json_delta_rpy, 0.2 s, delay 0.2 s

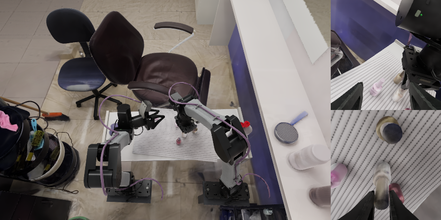R 283 -37 83, -7 -4 -100, -85 -52 8, 15. L 324 93 174, 45 -86 -22, -75 -50 42, 51. Camera -82 35 974, 47 3 -88, 3 -100 -2

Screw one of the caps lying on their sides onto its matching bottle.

{"right": {"position": {"x": 0.8, "y": 0.3, "z": 0.3}, "rotation": {"roll": -0.1, "pitch": -0.1, "yaw": -0.1}, "grip": 0.51}, "left": {"grip": 0.58}}
